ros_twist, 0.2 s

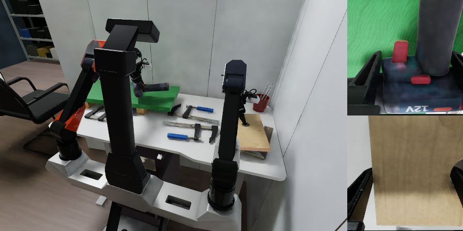R 451 -376 61, 9 -47 -88, -98 -19 0, 85. L 467 196 144, 24 -39 -89, -84 -54 1, 77. Camera -427 -311 610, 79 28 -55, 34 -94 -1

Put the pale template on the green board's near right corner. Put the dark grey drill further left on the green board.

right_twist: {linear: {x: -0.027, y: 0.103, z: 0.041}, angular: {x: 0.03, y: 0.02, z: 0.63}}
right_gripper: {position: 0.043}
left_twist: {linear: {x: 0.006, y: 0.087, z: -0.004}, angular: {x: -0.01, y: 0.01, z: 0.60}}
left_gripper: {position: 0.037}
